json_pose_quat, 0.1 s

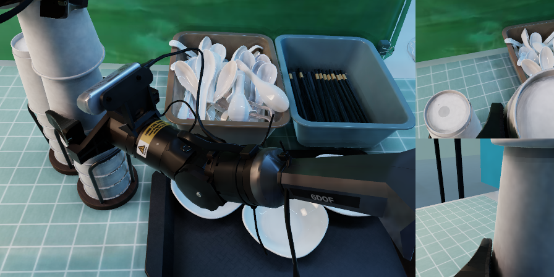R 373 208 202, 57 82 -4, 82 -57 -1, 82. L 375 207 359, 81 -20 -55, -24 -97 0, 67. Camera 13 39 526, 67 -1 -74, 0 -100 2
{"right": {"position": [0.373, 0.208, 0.202], "rotation": [0.325, -0.639, -0.331, -0.614], "gripper": 0.082}, "left": {"position": [0.375, 0.207, 0.359], "rotation": [0.056, 0.873, -0.105, 0.472], "gripper": 0.067}}

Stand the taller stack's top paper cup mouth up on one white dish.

{"right": {"gripper": 0.100}, "left": {"position": [0.376, 0.205, 0.399], "rotation": [0.061, 0.885, -0.091, 0.453], "gripper": 0.065}}
